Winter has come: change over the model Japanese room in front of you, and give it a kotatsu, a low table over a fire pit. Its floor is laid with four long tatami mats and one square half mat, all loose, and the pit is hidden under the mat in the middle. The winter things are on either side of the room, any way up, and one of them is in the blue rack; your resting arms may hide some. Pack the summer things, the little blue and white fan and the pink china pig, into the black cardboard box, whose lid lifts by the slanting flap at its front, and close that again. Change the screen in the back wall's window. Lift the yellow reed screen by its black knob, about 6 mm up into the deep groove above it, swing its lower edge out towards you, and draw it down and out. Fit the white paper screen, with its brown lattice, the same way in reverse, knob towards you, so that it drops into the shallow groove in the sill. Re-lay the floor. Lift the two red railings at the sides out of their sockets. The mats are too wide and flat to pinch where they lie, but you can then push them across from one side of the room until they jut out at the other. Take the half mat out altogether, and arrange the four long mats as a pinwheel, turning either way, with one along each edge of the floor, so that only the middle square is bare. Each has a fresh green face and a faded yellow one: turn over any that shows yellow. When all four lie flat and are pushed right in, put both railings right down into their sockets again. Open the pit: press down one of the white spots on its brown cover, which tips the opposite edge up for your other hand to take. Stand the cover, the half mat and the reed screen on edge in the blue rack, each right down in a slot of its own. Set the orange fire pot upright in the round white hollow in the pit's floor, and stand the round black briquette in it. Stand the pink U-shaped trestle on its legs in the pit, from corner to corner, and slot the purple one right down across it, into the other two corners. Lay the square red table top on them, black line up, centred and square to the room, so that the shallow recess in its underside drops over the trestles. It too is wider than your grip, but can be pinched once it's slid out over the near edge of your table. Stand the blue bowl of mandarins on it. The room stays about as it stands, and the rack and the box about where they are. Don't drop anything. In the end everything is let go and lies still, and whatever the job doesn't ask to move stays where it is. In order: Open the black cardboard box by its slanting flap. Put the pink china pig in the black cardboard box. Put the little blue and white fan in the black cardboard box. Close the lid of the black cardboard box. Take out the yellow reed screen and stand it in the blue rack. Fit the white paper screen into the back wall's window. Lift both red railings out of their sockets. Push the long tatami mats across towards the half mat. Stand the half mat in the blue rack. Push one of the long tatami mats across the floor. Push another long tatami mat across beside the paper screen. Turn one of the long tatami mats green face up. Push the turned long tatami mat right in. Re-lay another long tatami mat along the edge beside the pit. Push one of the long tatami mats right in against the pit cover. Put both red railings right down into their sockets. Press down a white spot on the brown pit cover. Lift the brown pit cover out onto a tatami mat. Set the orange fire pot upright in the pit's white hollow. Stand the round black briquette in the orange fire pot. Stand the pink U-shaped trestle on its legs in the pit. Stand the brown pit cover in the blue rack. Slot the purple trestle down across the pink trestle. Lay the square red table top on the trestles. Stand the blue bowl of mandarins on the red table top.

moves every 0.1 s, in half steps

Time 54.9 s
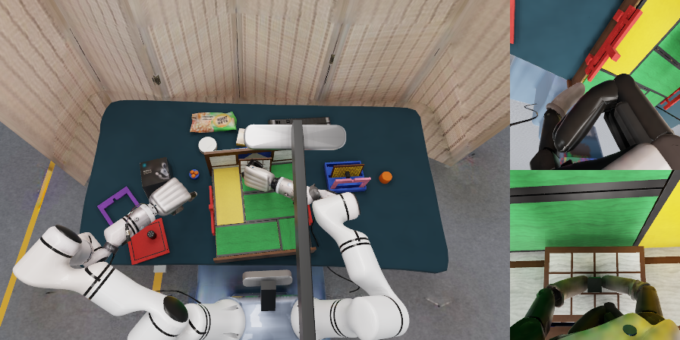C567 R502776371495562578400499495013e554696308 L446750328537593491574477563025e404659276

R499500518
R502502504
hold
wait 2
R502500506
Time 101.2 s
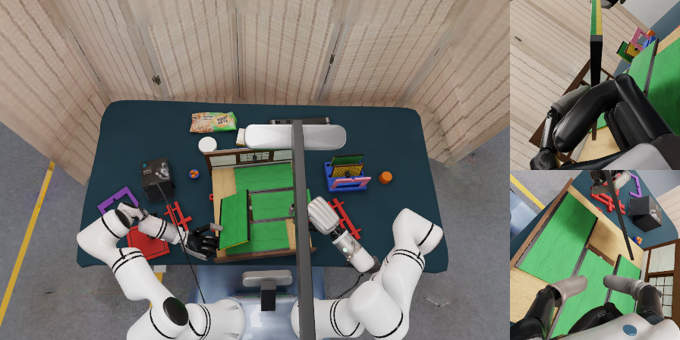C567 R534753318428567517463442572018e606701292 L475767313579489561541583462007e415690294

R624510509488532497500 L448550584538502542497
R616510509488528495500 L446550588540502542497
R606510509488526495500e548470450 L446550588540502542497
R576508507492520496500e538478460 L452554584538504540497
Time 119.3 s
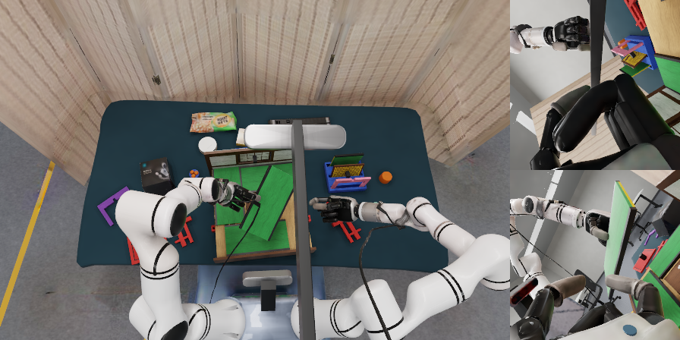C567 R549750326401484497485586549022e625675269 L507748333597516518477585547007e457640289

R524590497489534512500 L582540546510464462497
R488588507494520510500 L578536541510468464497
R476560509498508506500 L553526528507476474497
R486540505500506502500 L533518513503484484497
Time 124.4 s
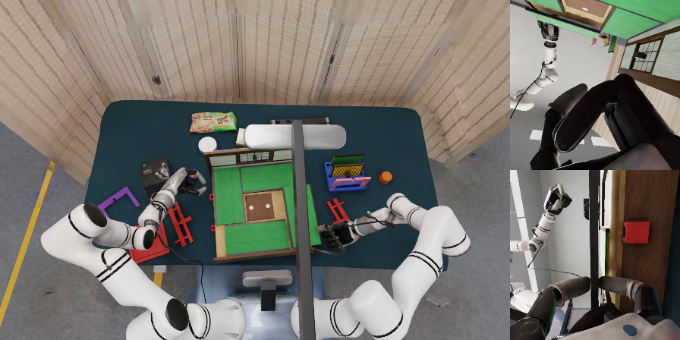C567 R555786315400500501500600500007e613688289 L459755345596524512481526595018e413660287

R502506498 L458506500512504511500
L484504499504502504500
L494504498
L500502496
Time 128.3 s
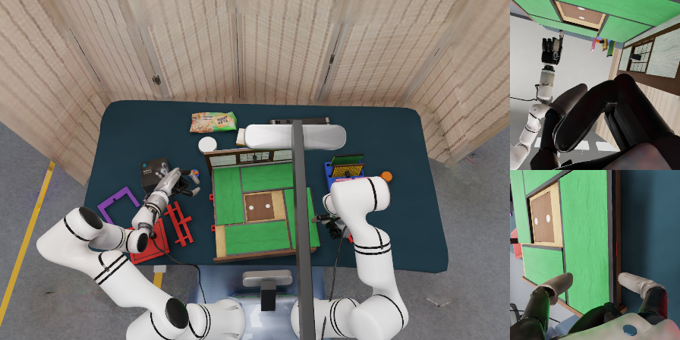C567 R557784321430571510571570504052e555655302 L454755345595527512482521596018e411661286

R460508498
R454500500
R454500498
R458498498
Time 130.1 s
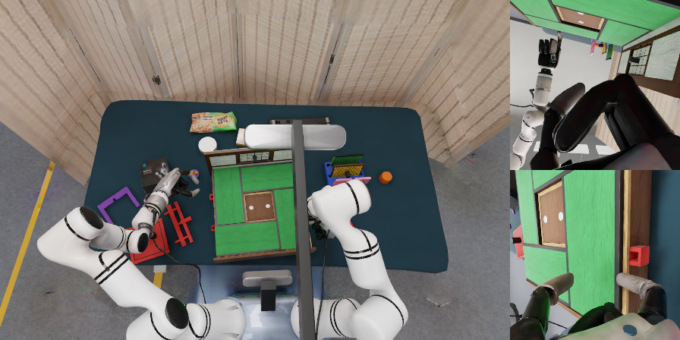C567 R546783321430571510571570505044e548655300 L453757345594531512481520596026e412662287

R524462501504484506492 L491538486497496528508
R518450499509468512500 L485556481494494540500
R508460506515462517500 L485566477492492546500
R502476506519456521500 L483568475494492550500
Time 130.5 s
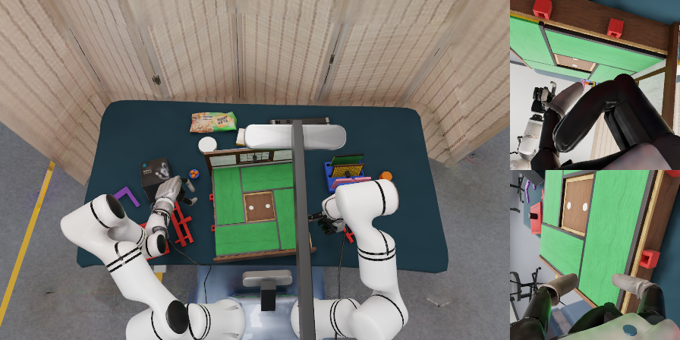C567 R548775321423563496560575528038e558648298 L448769341579560514471516594028e422666295

R500484502521454521500 L485570473494492550500
R500484502521454521500 L483574471492492550500
R498484502525454519500 L485574471492494552500
R500484502527458519500 L485574475494494552500
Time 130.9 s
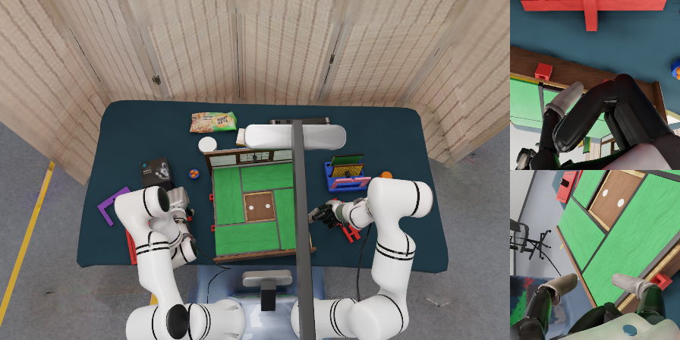C567 R548771322419554477534574558038e574648298 L443784335549586514460508592028e441681305

R500486500527458517500 L487574475494494548500
R500486502531458517500 L487576473494494544500
R498486500533460515500 L495558484497496524500e536576490
R500486498535460516500 L500540490e500546492
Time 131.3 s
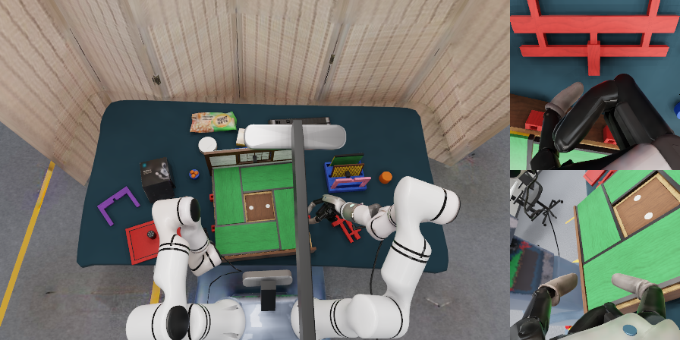C567 R547768322423552464503560580038e588653297 L440797332527596512456501590028e454697306

R500486500537462514500 L496516498
R504488500540464512500 L500506498
R502490500542468512500
R502492498544468512500
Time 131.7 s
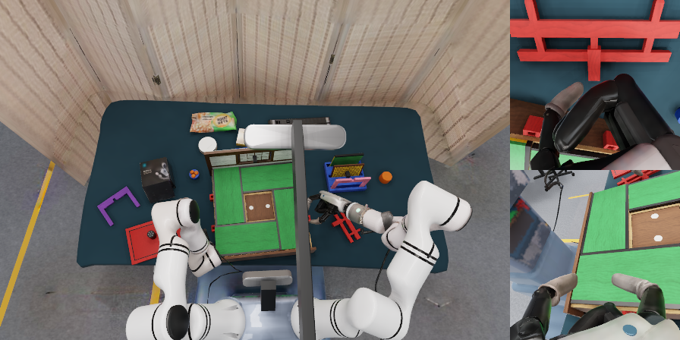C567 R547766323429558461476532592038e598661296 L440798331527595513456501590028e453699305

R502492498546472510500
R504494498548474508500
R506496498550480506500
R506498496550482502500
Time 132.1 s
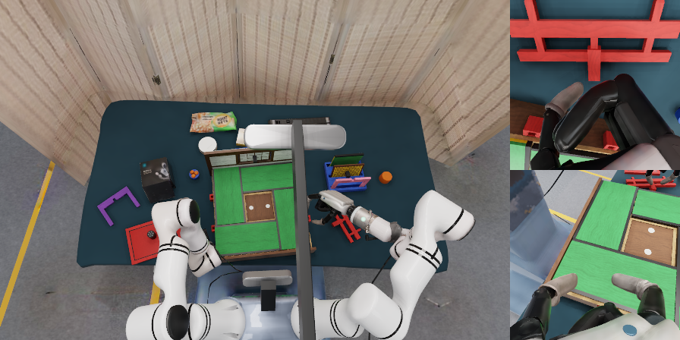C567 R548765323434569471457496590038e606674294 L440799331527596513456501590028e454699305

R508500496550488500500
R510502498552490498500
R512506497552496494500
R514510497552500490500
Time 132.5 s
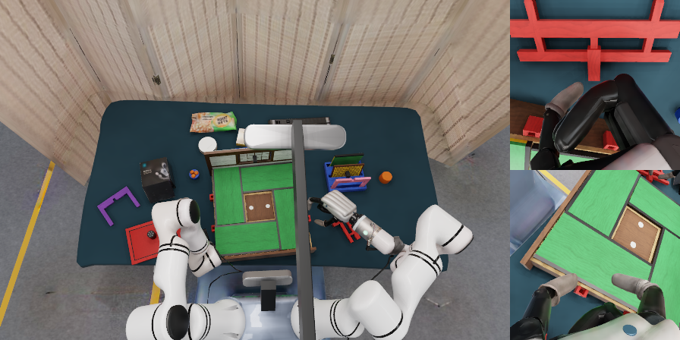C567 R551766324440580498450464579038e613687289 L440799331527596513456500590028e454699305

R518516497549506484500
R522520497547510478500
R524526495539514474500
R528532495535520470500
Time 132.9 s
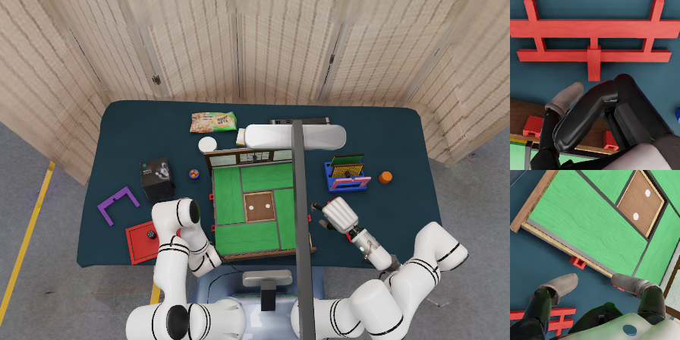C567 R556771324458585531446449567038e616700282 L440799331527596513456500590028e454699305

R532538495526524463500
R536544496516526461500
R536550496502528460500
R538554496492532458500
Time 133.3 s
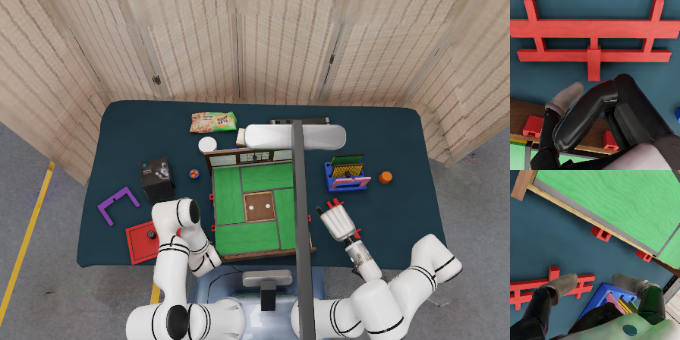C567 R564781324495589545444461573038e616708277 L440799331527596513456500590028e454699305

R538556496480530461500
R538560494469528467500
R538560498463526470500
R536562498459524478500
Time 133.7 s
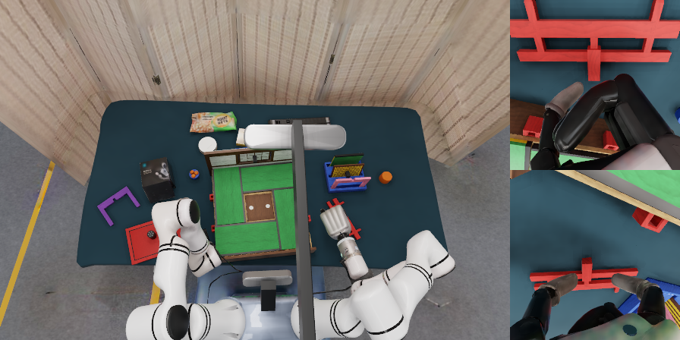C567 R573793324526594522453492588038e614710280 L440799331527596513456500590028e454699305

R526548501474514489500
R518534505492504496500
R508518502
R502506498
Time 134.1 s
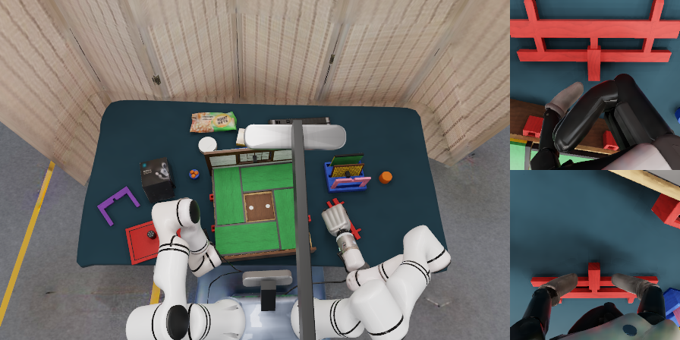C567 R576799325530594514457500590038e612709283 L440799331527596513456500590028e454699305

hold
hold
R502508498 L498506500
R506514500 L498514500
R512524503 L496528496
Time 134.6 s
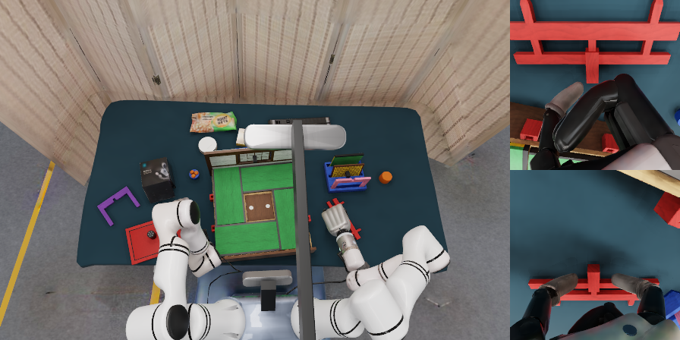C567 R576801325530594515457500590038e611710283 L439800332526596513456500590029e453701305

R516534503 L494538494
R512528501 L494530494
R506518498 L498520496
R504508498 L500510498
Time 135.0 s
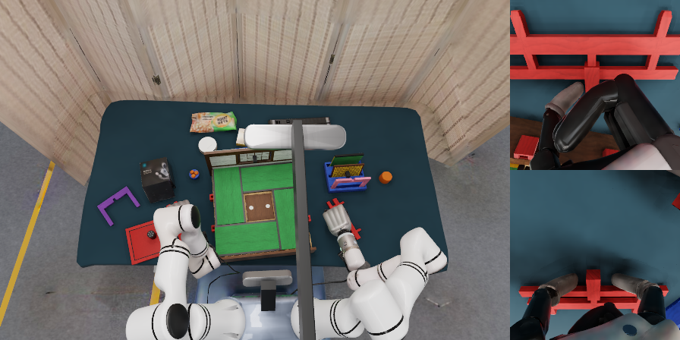C567 R578806326530594515457500590038e611712282 L439805331526596513456500590029e453705304

R502504496 L500504498
L500502498
hold
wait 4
R502502498500500500464 L500500500500500500467
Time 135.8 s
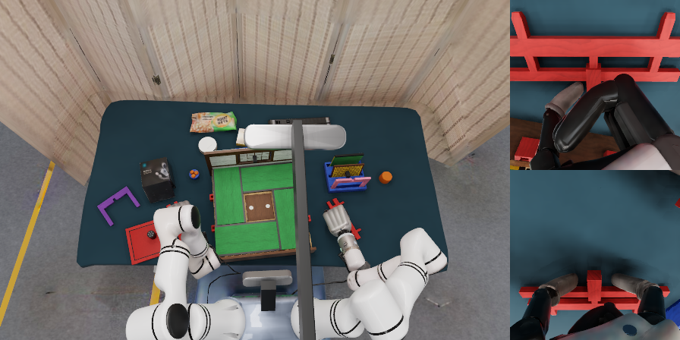C567 R578806326530594514457500590026e611712282 L439806331527596513456500590021e453705304

R502502498500500500464 L500500500500500500467
R500498502500500500491 L500500500500500500491
R500498502500500500491 L500500500500500500490
R500498502500500500491 L500500500500500500490
R498486502 L500488500
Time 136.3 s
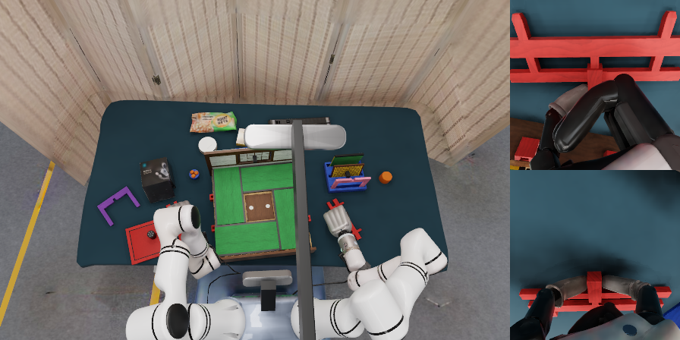C567 R579806325530594514457500590014e611712282 L439806331527596513456500590014e453705304

R498474502 L500474500
R498456506500500506491 L504454504502502496490
R496444508498502510491 L508442504504502490490
R481444519493506530491 L518444507511506470490
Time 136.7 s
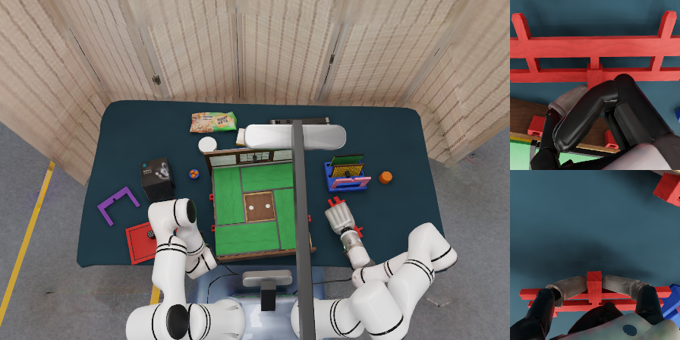C567 R577797326522597511458499591014e614703283 L440797331534593514457502590014e450698305

R467452525488510548491 L528450509516510453490
R467454529488508548491 L522456503514512451490
R463456526488506550491 L522458503514510451490
R465458524488506550491 L522458503514510451490e409488476
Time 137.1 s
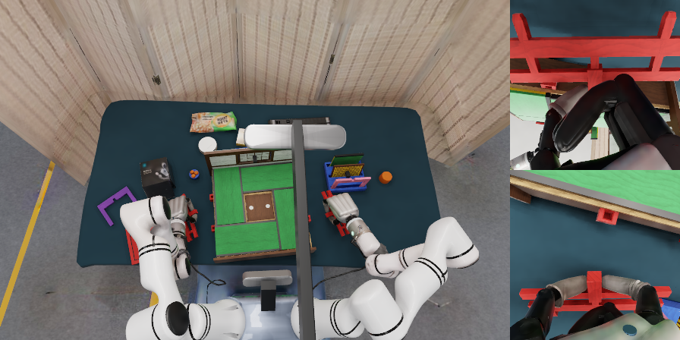C567 R568788331482598500467494594014e618690283 L447788332568571520466506594014e435693304

R471460525486508547491 L524458503514512451490e411494468
R471462523486508547491 L522460503514510449490
R469460525488506548491 L522462503516510449490
R469462521488506548491 L524462501516510451490
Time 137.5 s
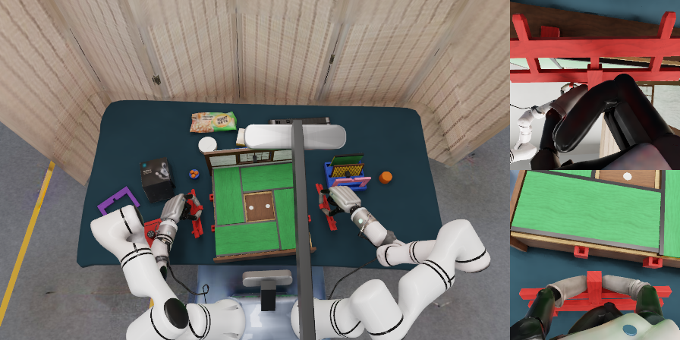C567 R562780335450586493476494597014e620685280 L453780333589541520475507596014e421693298

R467464523488508548491 L524462501516512451490
R467464521488508548491 L526462503516512451490
R463464520488506550491 L528464501516512451490
R463468520488506550491 L530466503516510449490
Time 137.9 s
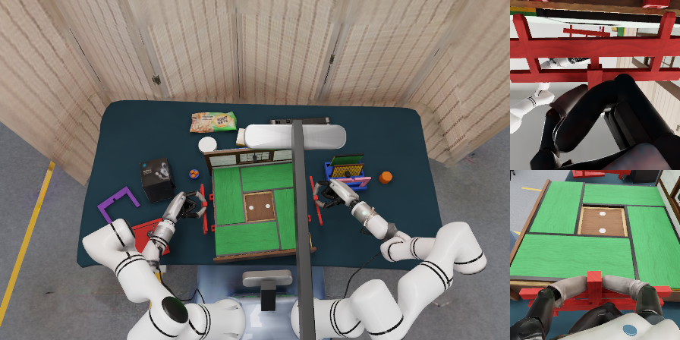C567 R554771341417555490487498599014e620690279 L459771334599496515486504599014e414702291

R461470520490508550491 L532470503516510449490
R473496513495504528491e492542500 L520498501511506470490
R490522504500500508491 L508522498504502492490
R500520500 L502516500
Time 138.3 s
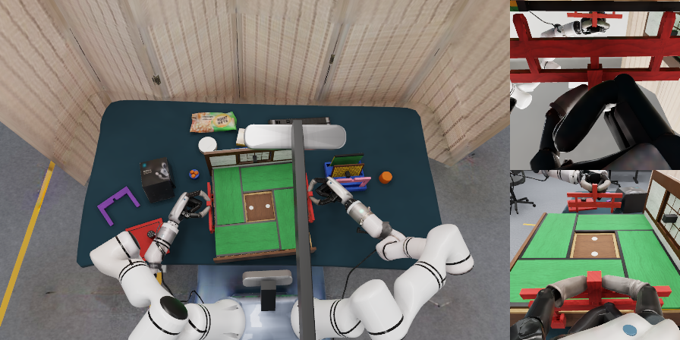C567 R549771343408539491490500599014e619697280 L462771334597478510490500599014e415712286

R500506498 L502504500
hold
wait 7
R498510502498500498491 L500508500502500500490
R496520504494500496491 L502516502504500500490
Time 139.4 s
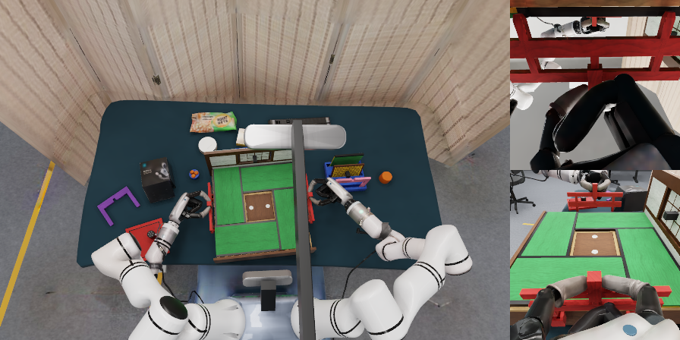C567 R550773343409540490490501600014e618698280 L462772334597478510490499599014e415714285

R494524502 L502520500
R496520502 L502520500
R496526500 L500522500
R498532500 L500524498
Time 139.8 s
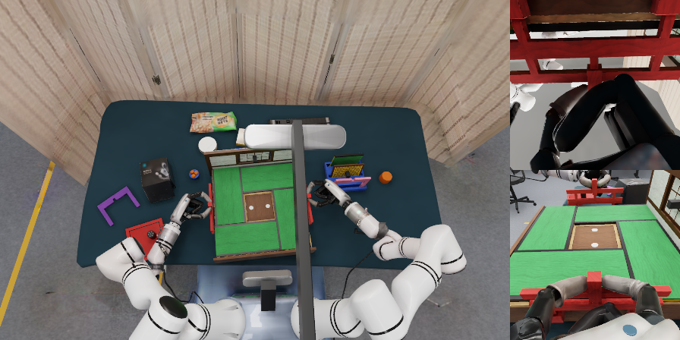C567 R549778343409540490490503599014e617701281 L463774335597476509490497599014e416718283

R498520500 L500530498
R498506500 L498538500496498504490
L496536500494498506490
L496536500492498508490
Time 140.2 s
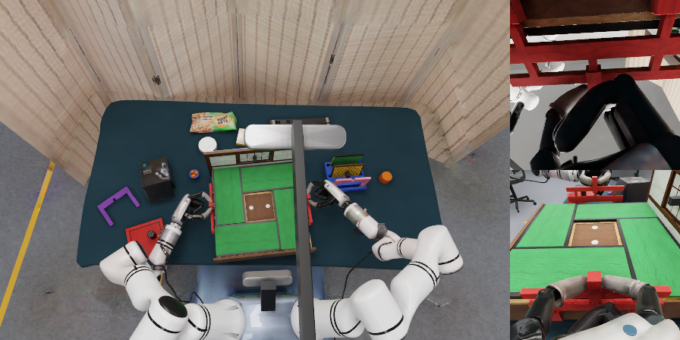C567 R549779343409540490490502599014e616703281 L463775335596474508490494599014e417721281

L494536500490498508490
L494536500490498508490
L494536500490498508490
L494536498490498508490
L494536498490498508490
L494536500490498508490
L494536500490498508490
L492536500490498508490
L492534500490498508490
L492536500490498508490
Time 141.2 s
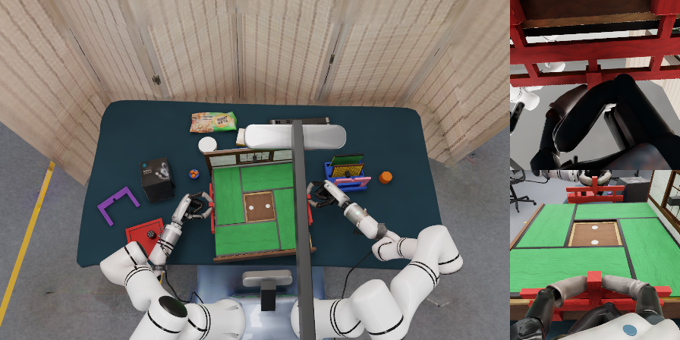C567 R549779343409540490490502599014e616703281 L464775335596474508490493599014e418721281

L492536500490498508490
L494524500490498508490
L494514500490498508490
L494490500496498500490
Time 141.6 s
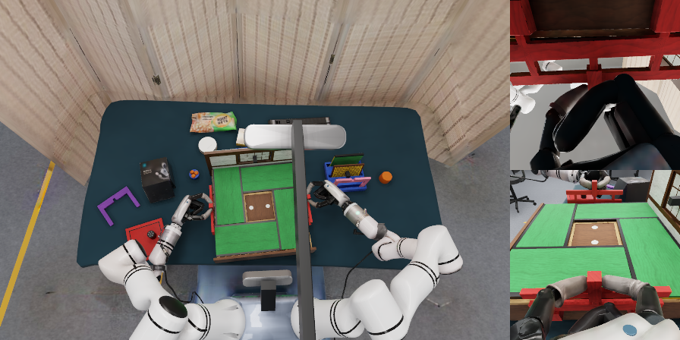C567 R549779343409540490490502599014e616703281 L463777334597477510489498599015e417720282

L496472500506500492490
L498480498508500490490
L500492498506500490490
L502500498502500494490
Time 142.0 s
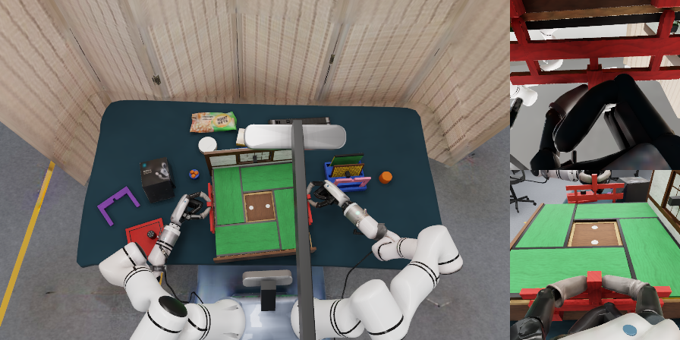C567 R549779343409540490490502599014e616703281 L462773334595471509489494599014e417722280

hold
L504500498
L504500498
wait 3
L502500498500502502490
L502502498498502506490
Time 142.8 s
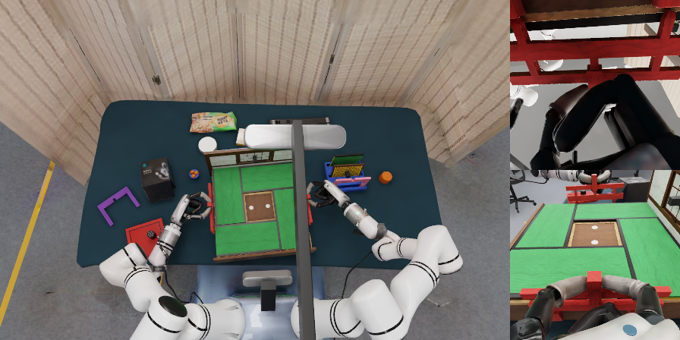C567 R549779343409540490490502599014e616703281 L463773334595471509489494599014e417722280

L502502500496500508490
L498504500496500508490
L496502500
L496502502
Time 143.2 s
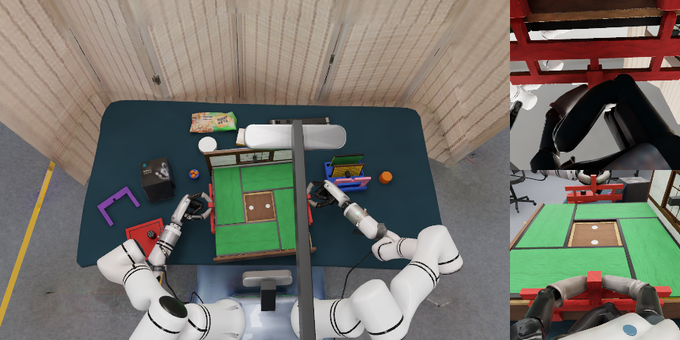C567 R549779343409540490490502599014e616703281 L463774334596474509489496599014e416719282

L496502502
L496502502
L496502502
L496502502
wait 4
L498502500
L498506500
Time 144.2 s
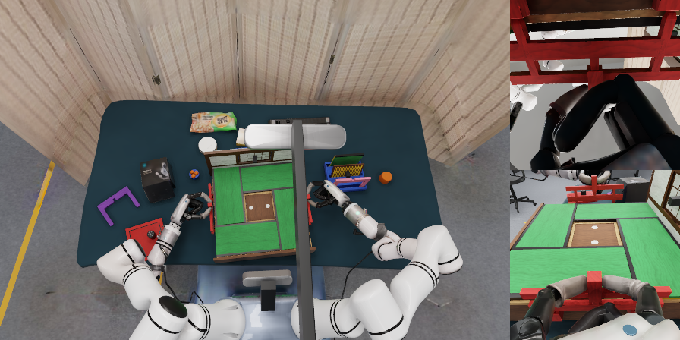C567 R549779343409540490490502599014e616703281 L463774334596475509489495599014e417719282

L500510500
L500512498
L500514498
L500518498
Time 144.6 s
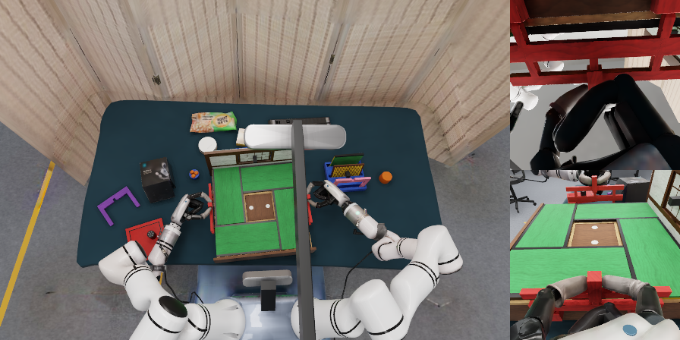C567 R549779343409540490490502599014e616703281 L463775334596474509490494599015e417721281

L500516498
L498510498
L498504500
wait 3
L498508500
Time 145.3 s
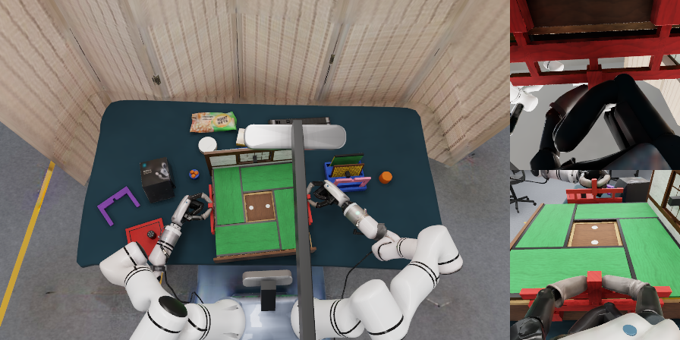C567 R549779343409540490490502599014e616703281 L463777334596475509490495599015e417722281

L498514500
L498516498
L500516498
L502510500
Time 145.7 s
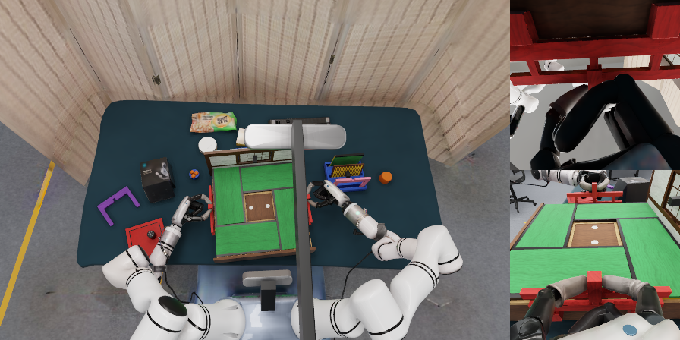C567 R549779343409540490490502599014e616703281 L462779334596475509489495599015e418724279

L502504500
L502504500
L502504500
L502504500
L502504500
L502504500
L502504500
L502504500
L502504500
L502504500
L502504500
L502504500
R500502500500500500520 L502504500498500502540
R500502500500500500520 L500504500498500502540
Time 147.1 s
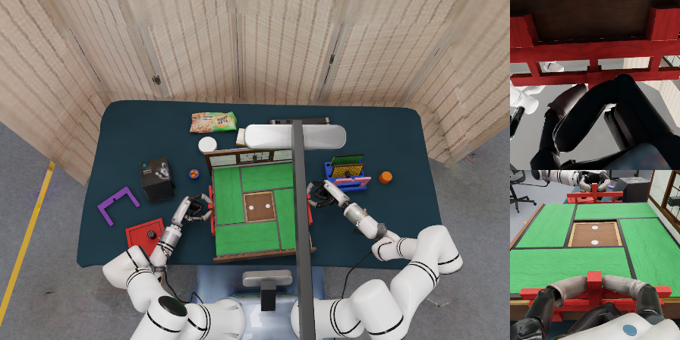C567 R549779343409540490490502599018e616703281 L462780334597476510489495599030e418724279

R500502500500500500510 L500502500500500500540
L500498498500500498540
R512492501 L490496496500500498537
R522484503 L478494495500500500521
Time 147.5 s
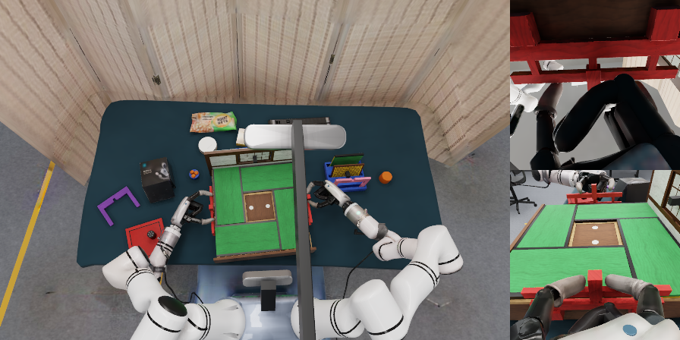C567 R550779343409539490490503599022e616701281 L461780334596475510489496599083e418722280

R526466507507490484500 L484474493493506518507
R522452505513478469500 L498454490487510531500
R500446506520470463500 L526440497484514537500
R484456501520468459500 L548446500480516543500
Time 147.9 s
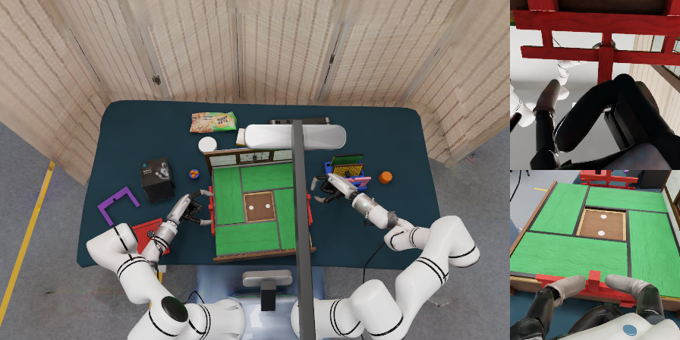C567 R553771344423561481474497597022e617687284 L464773331600500503497506600086e417702291

R468464497522468459500 L558452499478518545500
R462470496524468459500 L558460499478518547500
R450482488526468463500 L560470499478516547500
R443488485528468465500 L562476497480516547500e608360513
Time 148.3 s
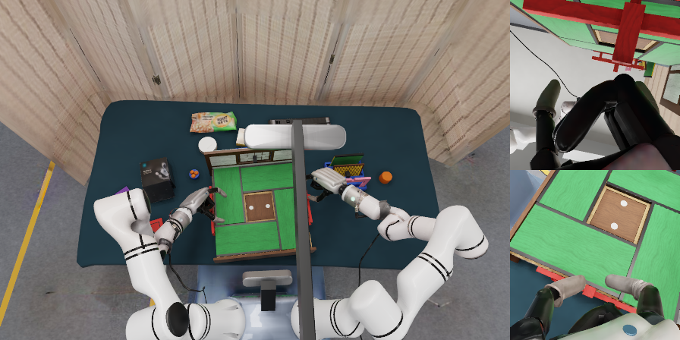C567 R545767342452585481449490585022e615677286 L475768330593535488504523597086e434672302

R431498479529470471500 L564488495480518547500e624374493
R425504479533470477500 L568492495478518545500
R425512475537470486500 L570502493478518545500
R429512477540470492500 L570510493478520547500
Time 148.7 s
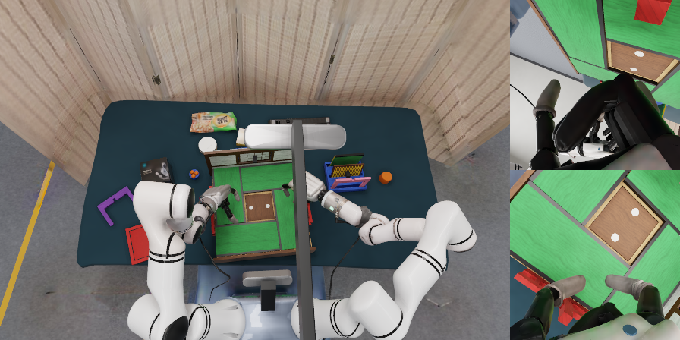C567 R532769338471596498428480567022e612682290 L487769328574560470503541591086e462652297

R441514477542468498500 L566526493478520547500
R451512480544466500500 L566536491478520547500
R465516482548466500500 L540552492487512529500
R467514483548466504500 L516562495498506510500
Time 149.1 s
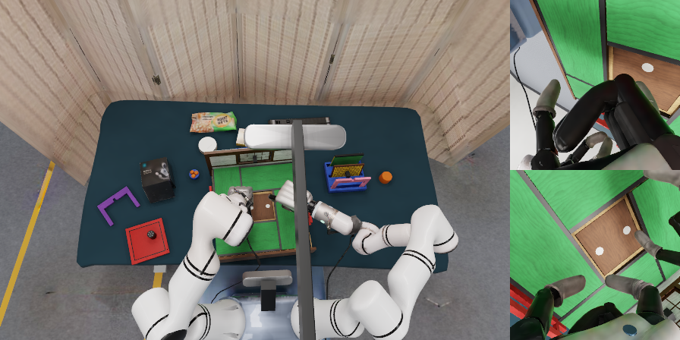C567 R522772335470592523415463537022e609695292 L497778327553572456501552585086e488655288

R471516485546466504500 L496552494
R473516485546464504500 L500534500
R473520485546462506500 L504526504
R469522485546462506500 L502524502
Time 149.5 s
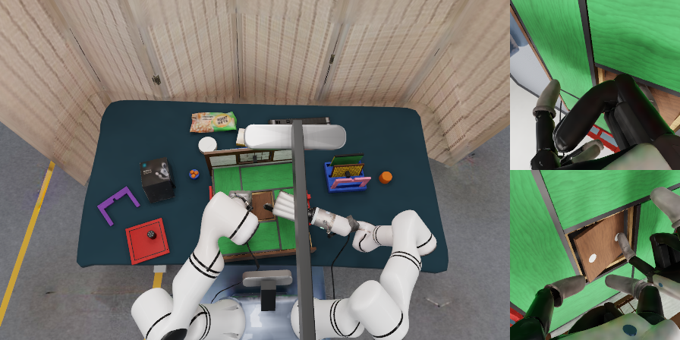C567 R518776333459580544411454501022e603708292 L497785327552573455500552585086e490662290

R470522497528476503500 L502522500
R474522505508490502500 L504520500
R486510507 L504512500
R492500500 L504504500
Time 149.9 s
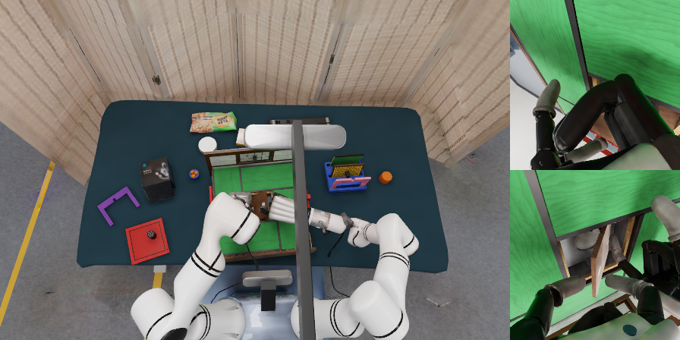C567 R514780334455576547412454491022e597715293 L497788327552573455500552585086e491665291

R496496498 L504500502
L504500502
L504500502
L504498500
L504498500
L504500500
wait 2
R498506506
